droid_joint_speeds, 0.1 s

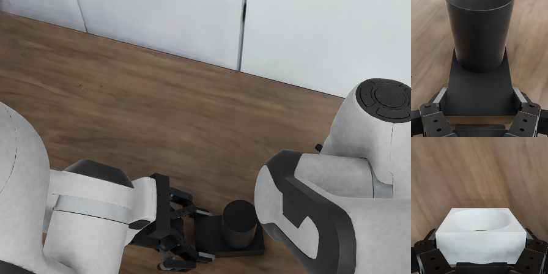R joints 14 1 -2 -143 0 143 80, 460 -149 79, 0 0 -100, -92 38 0, 69. L joints 0 7 -18 -154 -113 141 114, 389 31 20, 28 -72 -64, -93 -36 0, 63. Camera 110 -61 833, 49 16 -86, 31 -95 0

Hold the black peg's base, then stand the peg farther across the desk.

[-0.02, 0.10, 0.01, -0.03, 0.00, 0.13, -0.01, 0.65, 0.00, 0.00, 0.00, 0.00, 0.00, 0.00, 0.00, 0.73]
